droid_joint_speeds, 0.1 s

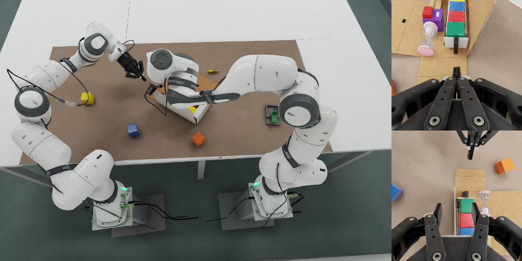R joints -13 21 75 -104 -43 126 25, 416 142 244, 38 23 -90, 79 -58 19, 50. L joints 47 65 -78 -91 16 97 97, 563 229 109, -43 -60 -67, -82 57 2, 1. Camera -234 -6 1111, 43 -3 -90, -5 -100 1

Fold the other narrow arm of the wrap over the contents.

[0.00, 0.00, 0.00, 0.00, 0.00, 0.00, 0.00, 0.43, -0.27, 0.11, 0.23, 0.30, 0.09, 0.04, 0.16, 1.00]
